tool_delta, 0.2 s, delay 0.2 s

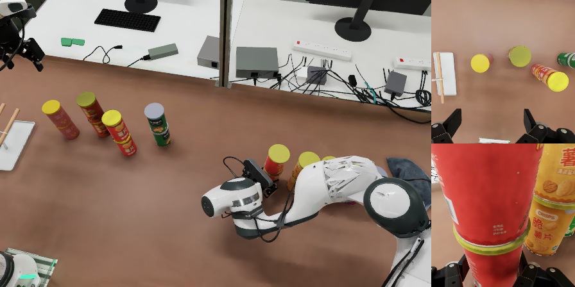R 215 1044 464, 70 48 53, 60 0 -80, 67. L -567 639 630, -1 100 -7, 99 0 -11, 88. Camera 1083, 0 86 50, 100 0 0

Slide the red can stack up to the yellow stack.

R505525503497502501460 L500500500
